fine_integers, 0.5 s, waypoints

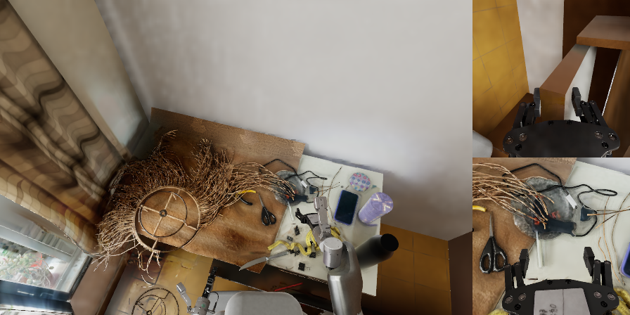R 461 -228 154, 79 11 -60, 12 -99 -1, 70. L 266 167 -146, 87 -25 -41, 40 -12 91, 39. Camera 53 44 1311, 49 1 -87, 0 -100 -1
46065,-22800,15421,-27491,-1607,-13655,6980,26629,16667,-14560,16792,12535,8125,3890

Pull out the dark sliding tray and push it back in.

46065,-22801,15421,-27491,-1607,-13655,6980,23237,17640,-14656,16812,12540,8099,0
